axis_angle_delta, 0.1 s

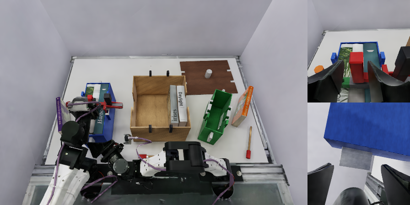R 103 266 131, 78 63 0, 17 -21 -96, 75. L 261 289 260, 100 2 9, 2 -100 -4, 41. Camera -162 15 944, 51 -1 -86, -1 -100 0

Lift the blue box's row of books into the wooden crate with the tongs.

right position: 0.1 1.3 0.2; rotation: 0.02 0.31 0.95 1.6; gripper: 7.6
left position: 0.5 -0.3 -0.5; rotation: -0.83 -0.39 -0.40 2.3; gripper: 4.1
